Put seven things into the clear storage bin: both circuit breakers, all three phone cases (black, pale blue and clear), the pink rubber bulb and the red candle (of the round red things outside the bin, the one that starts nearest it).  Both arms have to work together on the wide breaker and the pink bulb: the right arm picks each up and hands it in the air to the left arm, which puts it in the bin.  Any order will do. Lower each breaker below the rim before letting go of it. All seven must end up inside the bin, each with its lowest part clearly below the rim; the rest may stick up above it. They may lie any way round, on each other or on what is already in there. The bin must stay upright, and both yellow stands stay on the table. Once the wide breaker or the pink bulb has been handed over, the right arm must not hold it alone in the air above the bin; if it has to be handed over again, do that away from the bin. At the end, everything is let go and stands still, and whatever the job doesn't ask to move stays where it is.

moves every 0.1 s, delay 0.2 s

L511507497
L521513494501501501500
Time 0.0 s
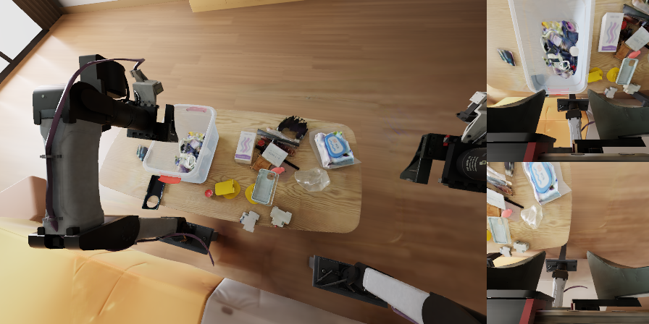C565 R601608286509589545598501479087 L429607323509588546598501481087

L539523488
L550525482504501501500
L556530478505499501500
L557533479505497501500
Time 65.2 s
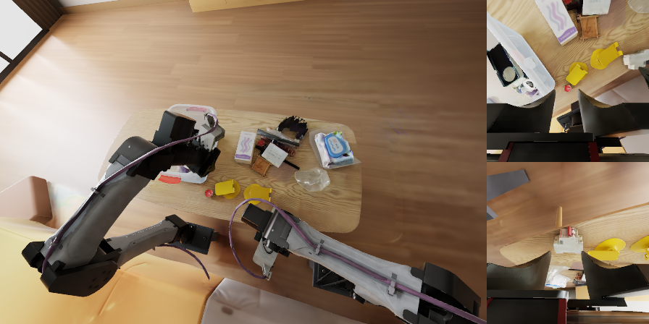C565 R519667262502600499410502544063 L461632306533586539571505430049

L480556471507508509508
L473559480506510508500
L468553493505511508500
L469546500504514508500
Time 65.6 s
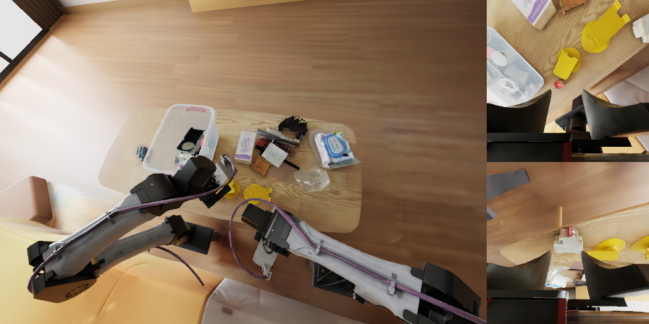C565 R519667262502600499410502544063 L462648291531587539560514421063

L476531506504513505500
L482522505502512504500
L492509503502510501500
L497502502501507500500
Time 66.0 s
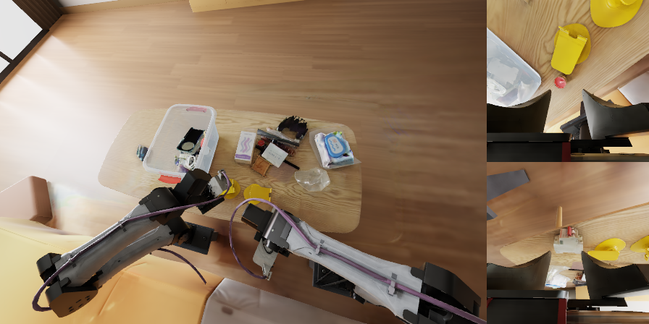C565 R519667262502600499410502544063 L451666290527588539550521416064

L500499501501504499500
L500498501
L500498501
L500498501
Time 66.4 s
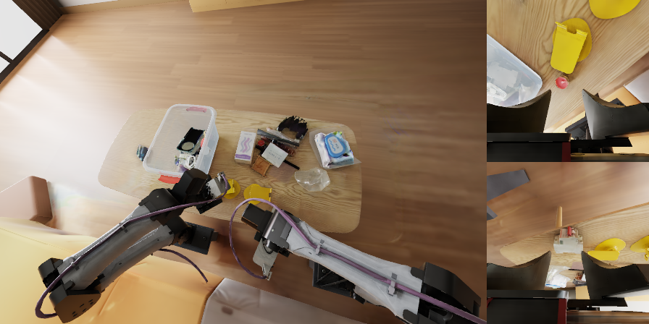C565 R519667262502600499410502544063 L450668290529588537545522413064

hold
hold
hold
hold
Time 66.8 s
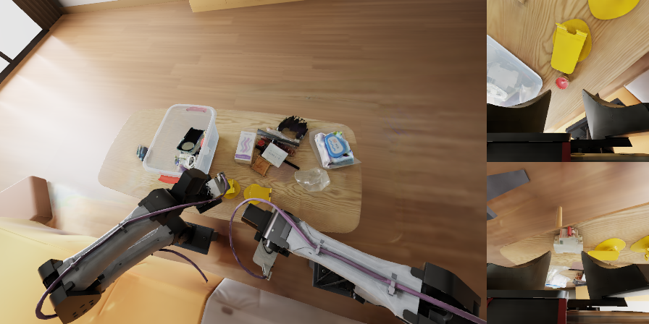C565 R519667262502600499410502544063 L450668291530588538544522413064

hold
hold
R498504500 L498503504
R497508499 L496505507
R496512498 L495507509
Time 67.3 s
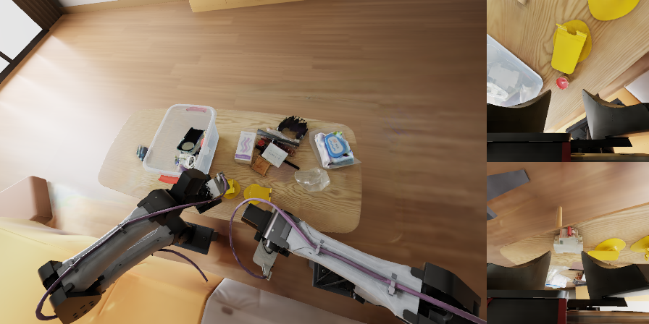C565 R519667262502600498410502544063 L450668291530587538545522413064

R497514496500501499500 L495509508
R501517496 L497510504499503501500
R505519495 L499511501499503501500
R507520495 L500511499
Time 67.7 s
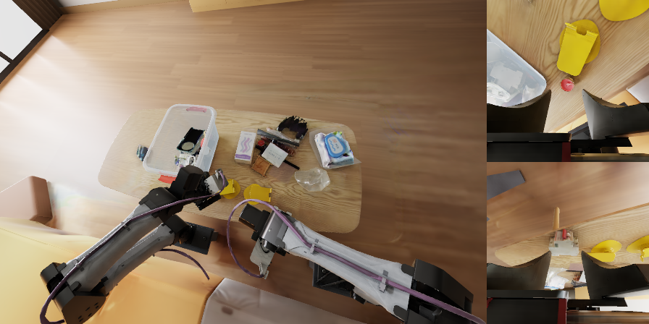C565 R516669262500600500410500544063 L449669294530587540547523415064

R508520495 L500510498
R508520496 L500510498
R508520496 L500510499
R509520498 L500511498
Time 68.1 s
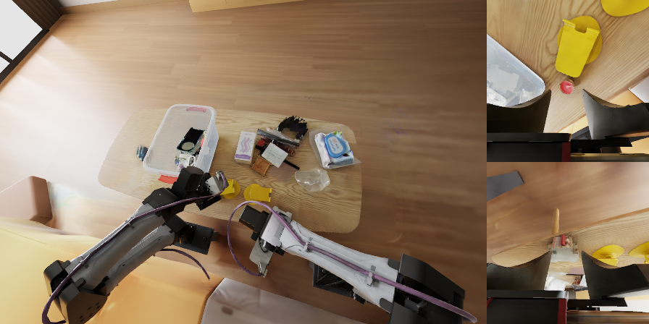C565 R516674262500600500410500544063 L448673294531587539545523414064

R510519500 L499511498
R510515500 L499511498
R509510499 L500511498
R509507499 L500508498
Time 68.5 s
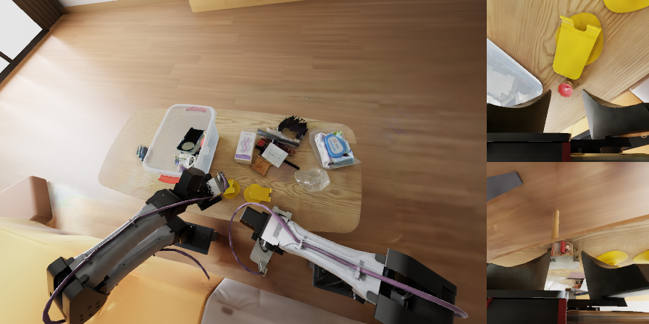C565 R516679262500600500410500544063 L448676294531587539545523414064

R509506499 L500505498
R508506499 L500502499
R508505499
R507504500
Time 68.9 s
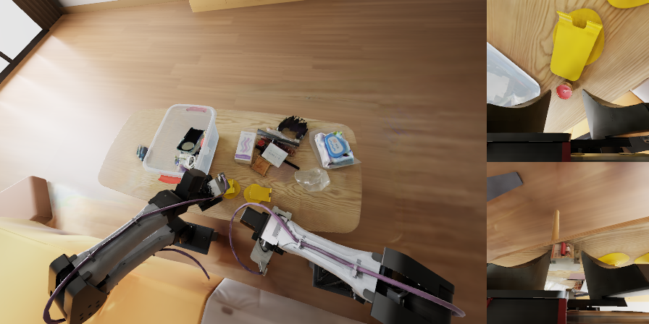C565 R517680262501600499410501544063 L448678294530587539545523414064

R504502501
R502501501
hold
hold
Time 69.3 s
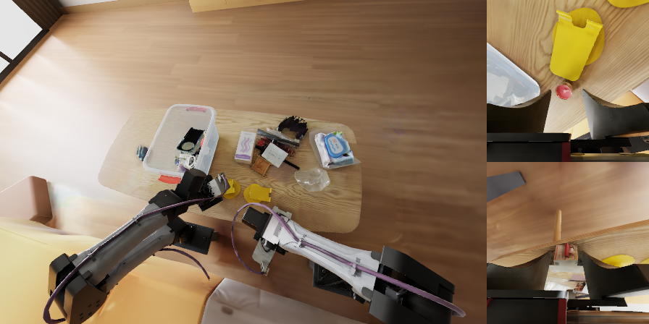C565 R518681262502600498410502544063 L448678294530587538545523413064

hold
R500500500500500500494 L501501500500500500494
R500500500500500500494 L500502500500500500494
R500500500500500500460 L500502500500500500460
R500500500500500500460 L500502499500500500460
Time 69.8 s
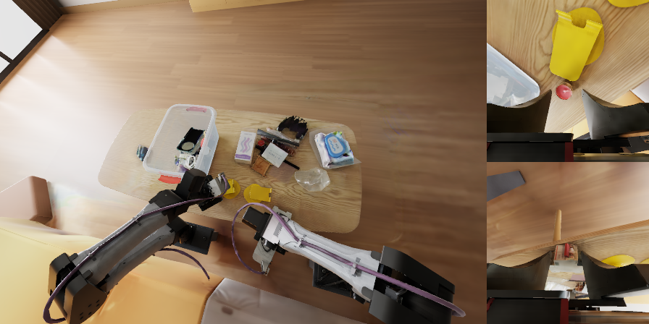C565 R518681262502600499410503544060 L448678294530587538545523413060

R500500500500500500460 L500501500500500500460
R500500500500500500460 L500501500500500500467
R500500500500500500460 L500501500500500500467
L500501499500500500467
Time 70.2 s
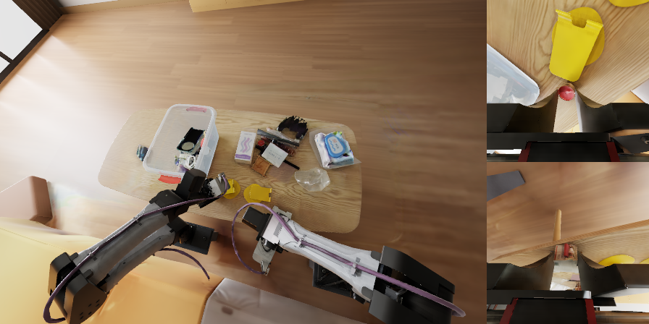C565 R518681262502600499410502544044 L448679294530587538545523413034

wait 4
R500494500 L499494499
R500489500 L499487499
R498480501499504502490 L501469495500496503490
R496471502497507503490 L505452493501493504490
R488463507495515507490 L514428497505489503490
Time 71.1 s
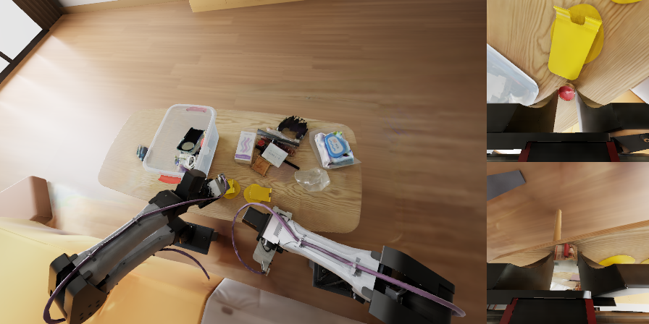C565 R519681261504600498410504544044 L447678292528589536544521413034

R479457512494522511490 L517415498507484502490
R476458514491529513490 L515410503506480500490
R475461515488533512490 L513410508505478499490
R474466516485535512490 L506415519503478499490
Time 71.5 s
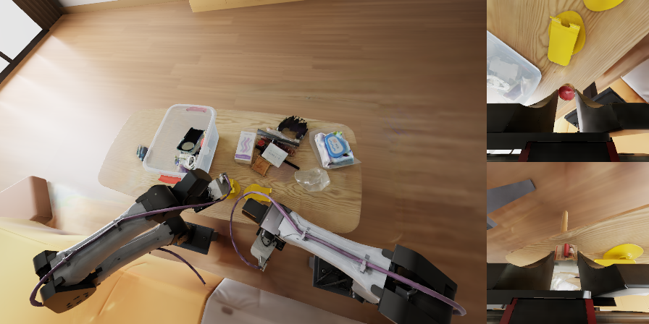C565 R520672263503599490417508555044 L450659286521592533544521413034

R473469517483536511490 L501417527502480498490
R472470518483537512490 L489431542501482499490
R470469519483537512490 L479444553501484499490
R470469520482537512490 L470467560499489500490
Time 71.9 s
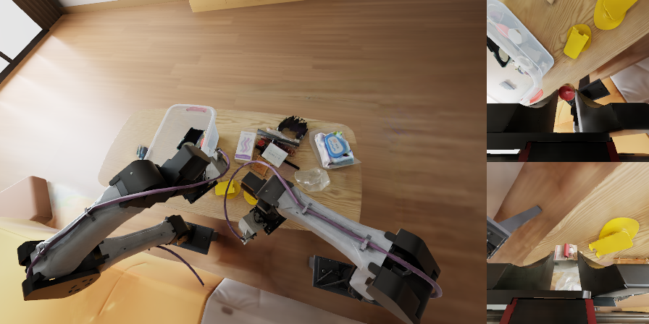C565 R515663270491597478440512579044 L452633291511593535561521424034

R470470521482537512490 L466482564499493501490
R469471522481537512490 L466500564497496501490
R470470522480537512490 L468510567498497501490
R469470523480537512490 L471520566499497500490
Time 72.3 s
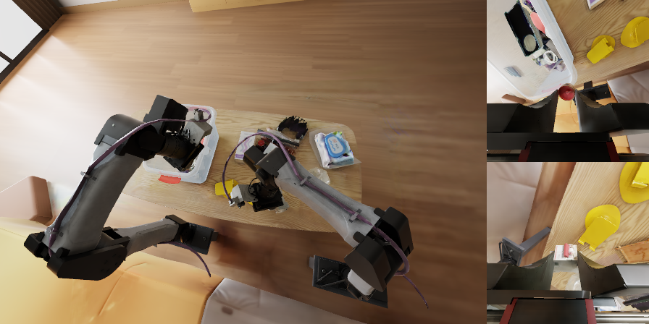C565 R509657279474592470472522593044 L441625311502595532576519438034

R469470523479537512490 L472526565499497500490
R469469523479537512490 L474532562499495500490
R469469523478537512490 L476535561499494500490
R470467523477537512490 L479540553498492500490
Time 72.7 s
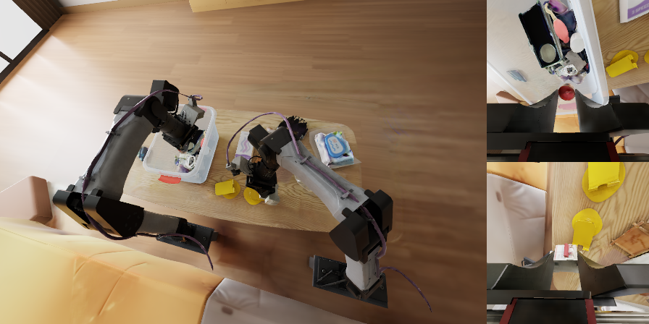C565 R504653289458585469501534594044 L431634330499596528581517443034

R469466525477537513490 L482544547498490501490
R469465526477537513490 L488538532499491501490
R470464526476537513490 L491530521500492501490
R471463525475536513490 L494515511502494501490
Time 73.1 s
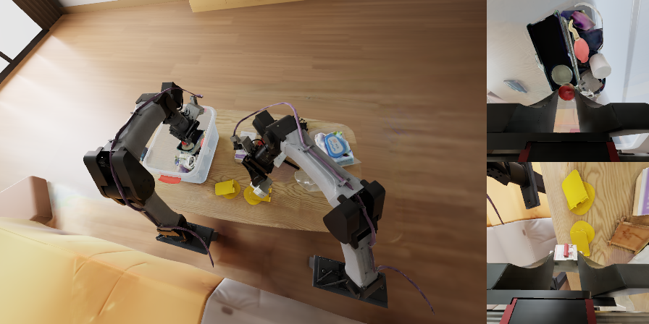C565 R496649300439576476534552578044 L424653348497598522586514450034

R472462525473536513490 L494511504501496501490
R473461526473535513490 L495508501499497501490
R473461526473535513490 L495504501499497501490
R475462525473534512490 L495502502499497501490
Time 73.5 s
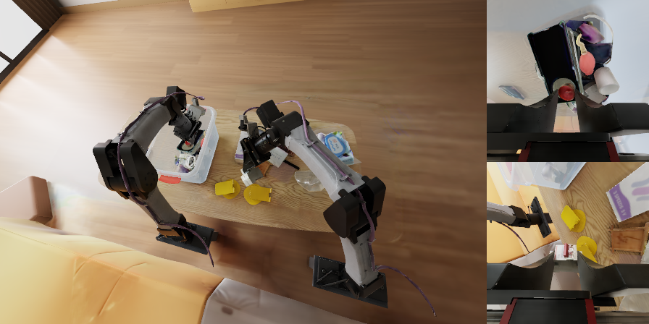C565 R489644311426567490554567552044 L423659352497597524587514453034

R477463523473532512490 L495502502500497502490
R481468521475529510490 L495501502500498502490
R483472521479526509490 L495501502
R487476517483521508490 L495501502
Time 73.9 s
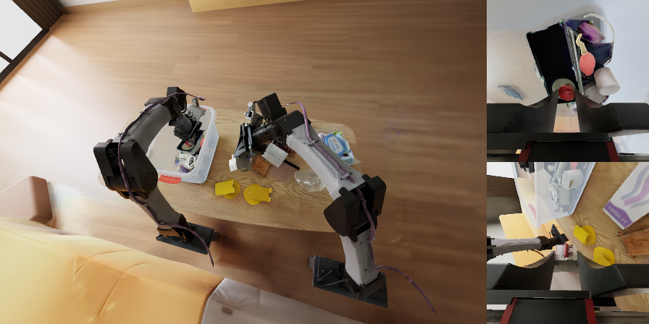C565 R483637321419559504559579518044 L423660352497597523588514454034

R489477513487517507490 L496500502
R492480506491510506490 L498499502
R494483502494506504490 L499497502
R495484500497502504490 L500497502
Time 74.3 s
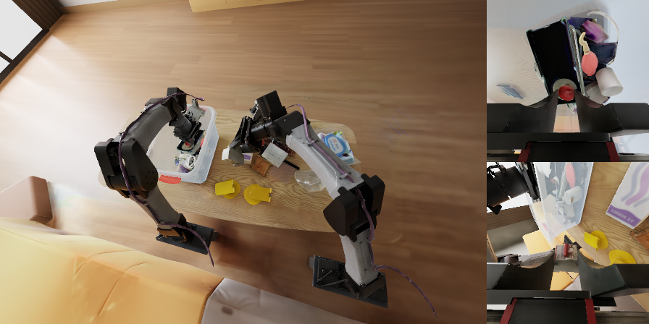C565 R480635327419557513557582494044 L422661352496597522588514455034

R495484499499501504490 L500498502
R495484499500500504490 L500498502
R495484499500500504490 L501498502
R495484499500499504490 L501498502
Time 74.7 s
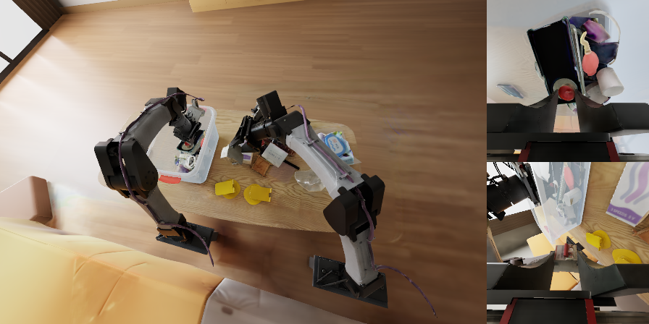C565 R480635327420558514557582489044 L422661352495597522588515455034

R495485499501499504490 L500498502
R496488497501498503490 L500498502
R497495497 L501498501
R498496497 L501498501
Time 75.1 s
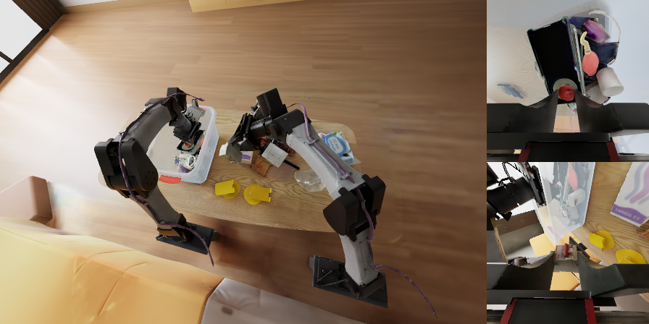C565 R479632328418556515555583488044 L422661352495597522588515455034

R498497498
R499500498
hold
hold
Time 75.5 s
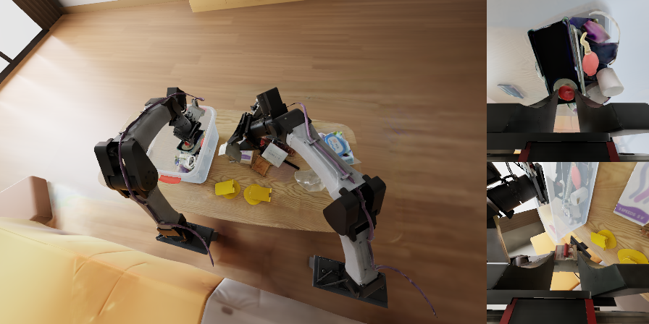C565 R478631327417555514553584488044 L422661352495597522588515455034

hold
L500498501500500500515
L500498500500500500515
L500499500500500500513
L500501498
L500494498
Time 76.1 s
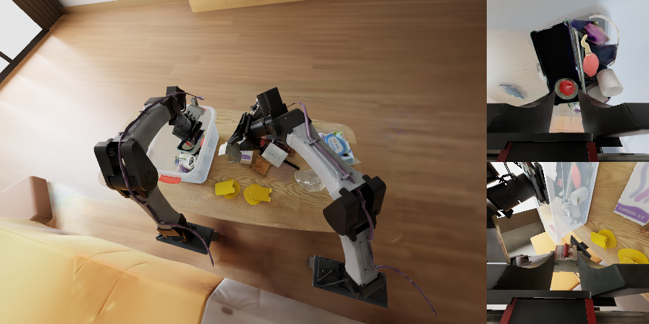C565 R478630327417555514553584488044 L422660353495597524588515455047

L500488498
L504474493501498494500
L508463489504496490500
L517453475507493483500
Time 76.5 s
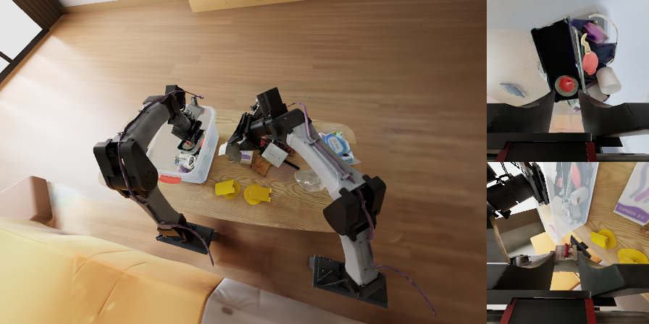C565 R478631327417555514553584488044 L422658352495597523588515455048

L526442465511490477500
L535442452512490473500
L541453441508490472500
L547467437505491472509
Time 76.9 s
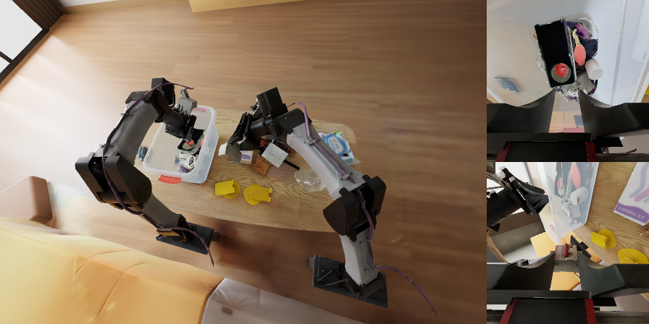C565 R478631327417555514553584488044 L426643346506595531593506463048

L551474437503491472509
L556479437503491472512
L560480440504492472508
L564485447503491472509
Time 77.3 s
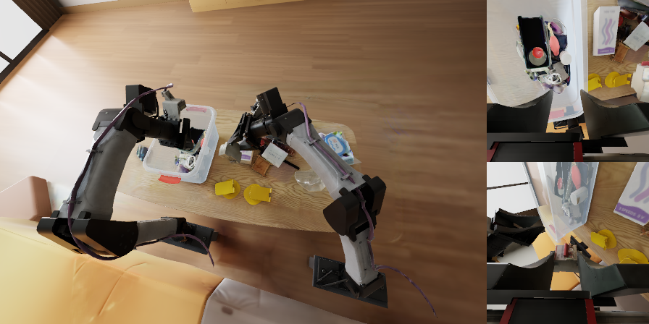C565 R478631327417555514554584488044 L438629327525586544595487472058

L565490454502489472505
L561499470499488474500
L553507484496486478500
L536512497494485485500
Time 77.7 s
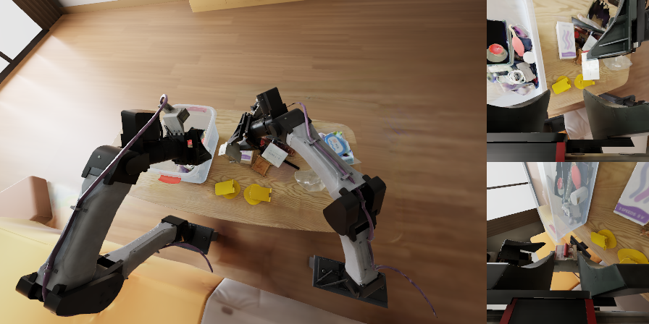C565 R478631327417555514554584489044 L459620312545569557589464472068

L523516501493487491500
L509514503495490496500
L503514501495493499500
L500514499496496501500
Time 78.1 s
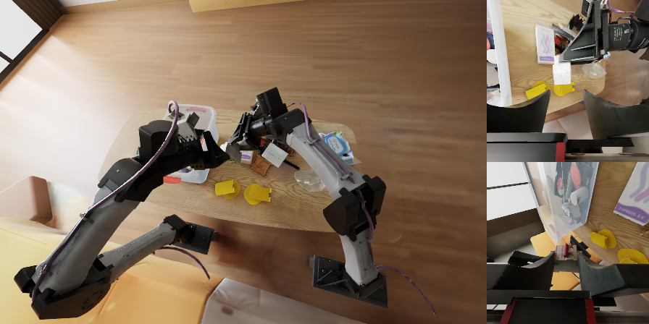C565 R478631327417555514554584489044 L472620311552560561584450479068

L500513499497498501500
L500513498497500502500
L500513498497500502500
L500510498
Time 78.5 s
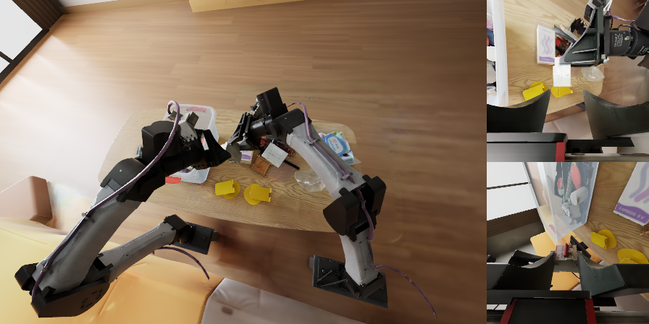C565 R478631327417555514554584489044 L473620312549560563584447485068

L500506498
L500503499
hold
hold
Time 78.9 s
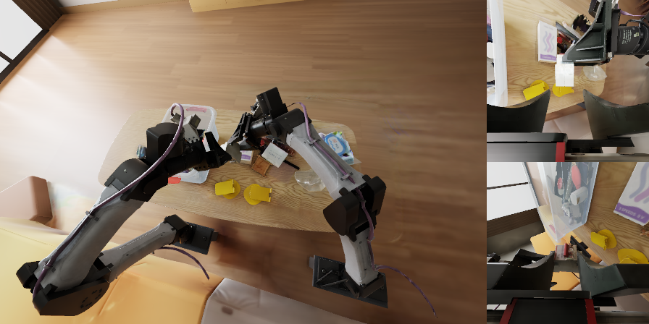C565 R478631327417555514554584489044 L473623311548562562584448486068

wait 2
L503505503
L506510507
L510514512
L511516514
L511515514
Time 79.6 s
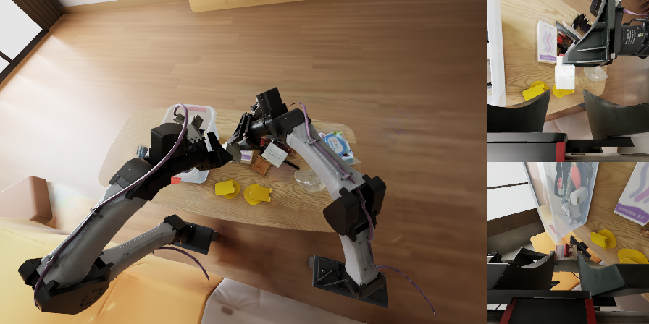C565 R478631327417555514554584489044 L474624312548562561584448486068

L509513512
L508510510
L506507509
L505505506
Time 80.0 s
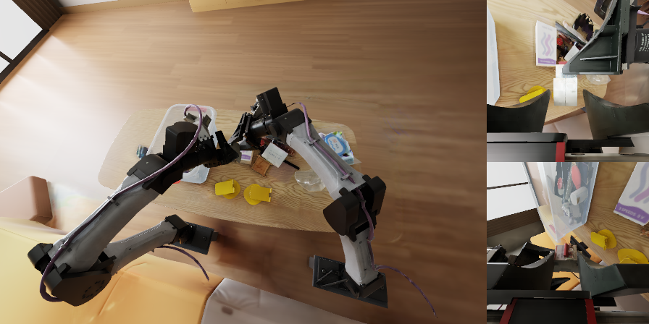C565 R478631327417555514554584489044 L478630317548563561585449486068

L503503505
L502501503
L501499502
hold
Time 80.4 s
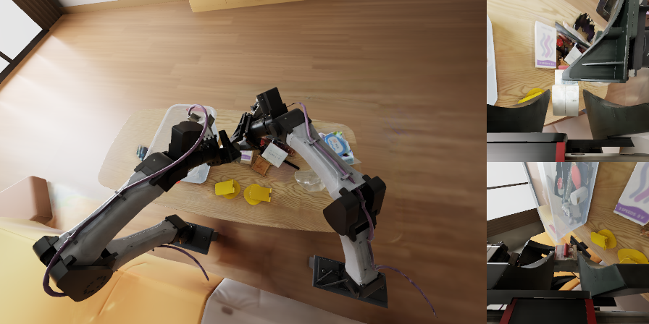C565 R478631327417555514554584489044 L479632319548563561585449486068

L501499502
L501499501
hold
hold
L500500501501500499460
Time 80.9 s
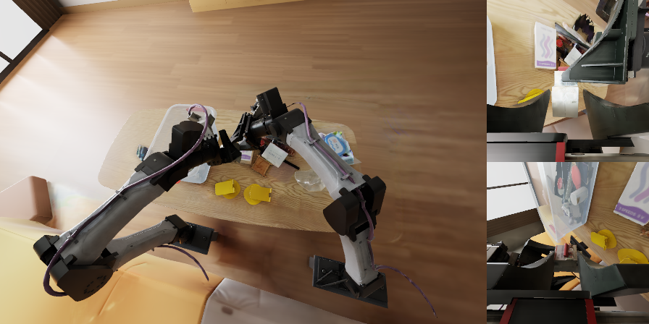C565 R478631327417555514554584489044 L480632319548563561585449486068

L500500501501500500460
L499500500500500500460
L498500500500500500466
L499499500500500500466
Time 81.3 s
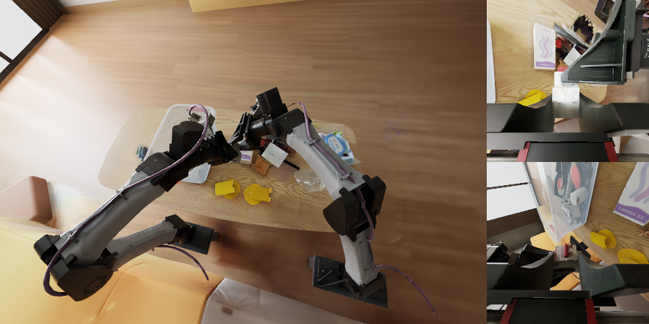C565 R478631327418555514554584489043 L480632319549562562584448486035

L499500500500500500466
L499499500
L499500500
L499499500
hold
R500500500500500500526
R501500500500500500526
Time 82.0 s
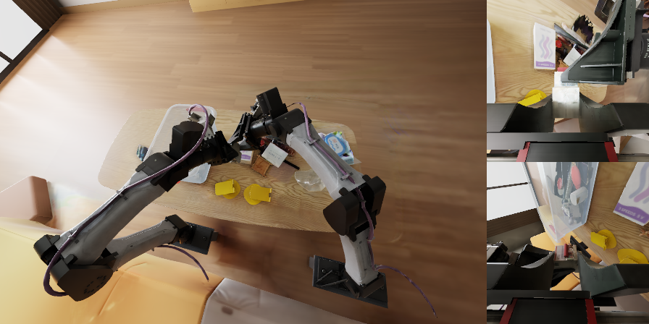C565 R478631327418555514554584489043 L480632319549562562584448486035

R501500500500500500523
R501499499 L501497500
R506496498 L501496501
R512492497 L501496501
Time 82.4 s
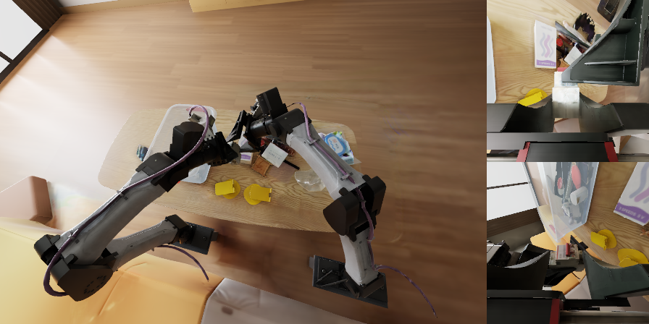C565 R478631327417555514554584489068 L480633319548563561585448487035

R522487494 L497498502
R532480493 L494499503
R544475488 L482495511501500503490
R550471484504501501500 L473489517500501505490
